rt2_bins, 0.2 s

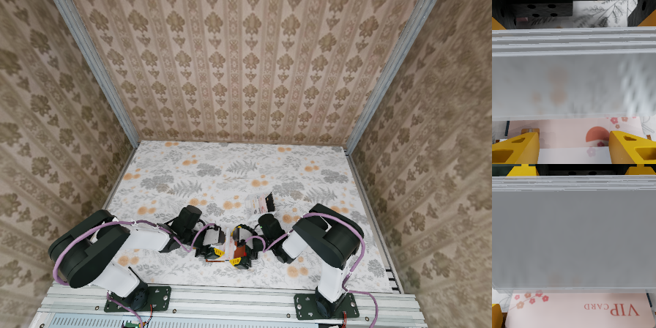R 173 7 14, -2 90 -43, 100 2 0, 92. L 174 49 20, 0 -80 -60, -100 0 0, 42. Camera -116 -40 837, 65 1 -76, 3 -100 1

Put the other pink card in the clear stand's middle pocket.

0 128 130 127 128 128 128 0 128 128 128 128 128 128 143
